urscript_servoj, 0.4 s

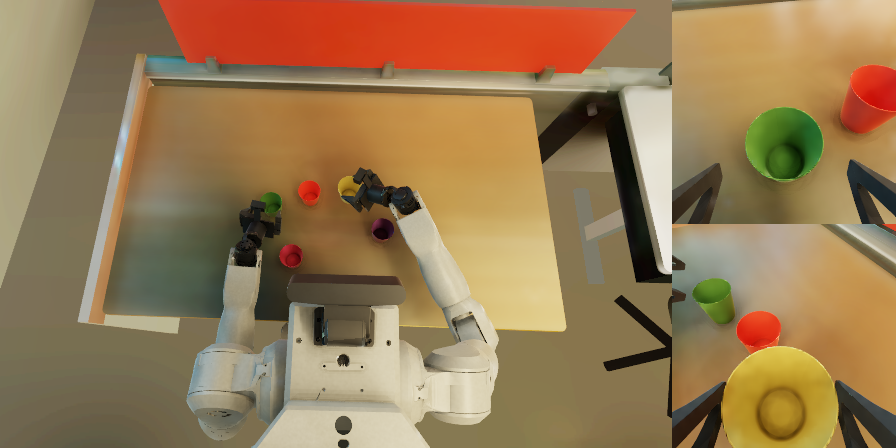R joints -10 -26 24 104 -6 -36 42, 565 -40 199, 42 73 -53, 87 -49 1, 78. L joints -20 12 2 -115 6 37 9, 507 242 124, 83 -15 -53, -19 -98 -1, 89. Camera 54 18 1423, 30 -1 -95, 1 -100 1
servoj([-0.1669, -0.4531, 0.4215, 1.8134, -0.0994, -0.6313, 0.7381]) # right
rq_move(33) # right
servoj([-0.3505, 0.2048, 0.0352, -2.0028, 0.1110, 0.6387, 0.1487]) # left
rq_move(2) # left

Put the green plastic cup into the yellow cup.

servoj([-0.1831, -0.4375, 0.4338, 1.8129, -0.0954, -0.6489, 0.7352]) # right
rq_move(46) # right
servoj([-0.3369, 0.2047, 0.0250, -1.9693, 0.1076, 0.6111, 0.1480]) # left
